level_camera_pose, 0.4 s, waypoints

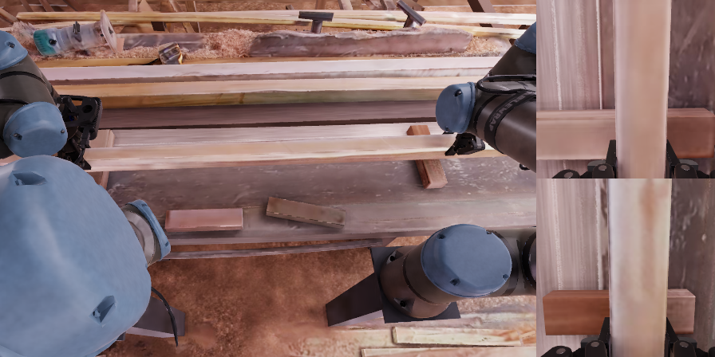R 453 661 439, 0 100 -1, 6 -1 -100, 40. L -398 663 386, 0 100 -1, 7 -1 -100, 36. Camera 757, 2 89 46, 100 -3 0
R613665360500600499506499400040 L400666347500600499507499400036

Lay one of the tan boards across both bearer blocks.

R611667357500600500507500400000 L399667344500600500507500400000
